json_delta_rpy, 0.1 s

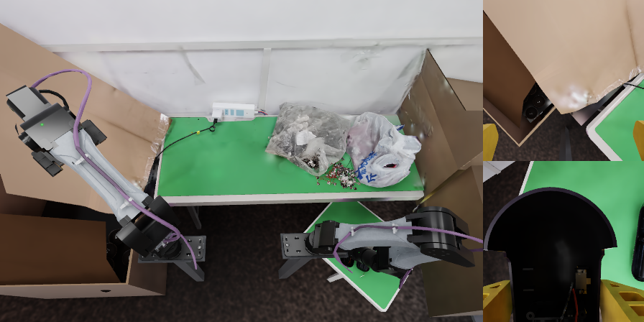R 25 -410 -129, 47 3 -88, -39 -89 -24, 56. L 183 429 328, 36 39 -85, 74 -67 0, 93. Camera -194 20 899, 51 -2 -86, -3 -100 1

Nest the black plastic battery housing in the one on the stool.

{"right": {"position": {"x": -0.9, "y": -1.6, "z": -3.7}, "rotation": {"roll": -0.2, "pitch": 0.0, "yaw": -0.8}, "grip": 0.48}, "left": {"grip": 1.00}}
